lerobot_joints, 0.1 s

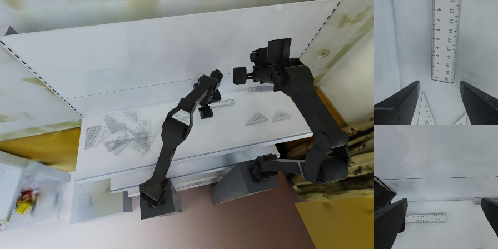R joints 0 71 75 -43 1 1, 362 -239 279, 77 -1 -63, -2 -100 0, 86. L joints -41 133 113 -57 -13 50, 406 -62 40, 31 4 -95, -95 -1 -31, 45. Camera -85 118 754, 47 -10 -87, -21 -98 0
{"right_j1.pos": -0.4, "right_j2.pos": 71.0, "right_j3.pos": 74.8, "right_j4.pos": -42.8, "right_j5.pos": 0.5, "right_j6.pos": 0.8, "right_grip.pos": 99, "left_j1.pos": -40.9, "left_j2.pos": 133.4, "left_j3.pos": 113.1, "left_j4.pos": -57.5, "left_j5.pos": -13.0, "left_j6.pos": 49.7, "left_grip.pos": 52}

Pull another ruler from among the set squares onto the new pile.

{"right_j1.pos": -0.4, "right_j2.pos": 71.0, "right_j3.pos": 74.8, "right_j4.pos": -42.8, "right_j5.pos": 0.5, "right_j6.pos": 0.8, "right_grip.pos": 99, "left_j1.pos": -38.7, "left_j2.pos": 127.8, "left_j3.pos": 108.1, "left_j4.pos": -61.5, "left_j5.pos": -13.5, "left_j6.pos": 39.3, "left_grip.pos": 51}
